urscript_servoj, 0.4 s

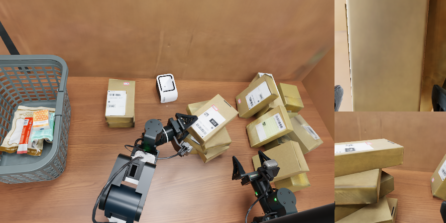R joints 2 2 1 -2 -10 2, 242 -215 194, 98 18 0, 18 -98 -2, 103. L joints -20 105 44 60 47 91, 374 -26 199, 37 -93 0, 0 0 -100, 83. Camera -17 198 921, 52 -16 -84, -9 -99 13
servoj([0.0290, 0.0276, 0.0180, -0.0276, -0.1691, 0.0291]) # right
rq_move(2) # right
servoj([-0.3540, 1.8312, 0.7669, 1.0408, 0.8210, 1.5895]) # left
rq_move(50) # left

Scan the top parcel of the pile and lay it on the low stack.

servoj([-0.3542, 1.8342, 0.7642, 1.0444, 0.7988, 1.5849]) # left
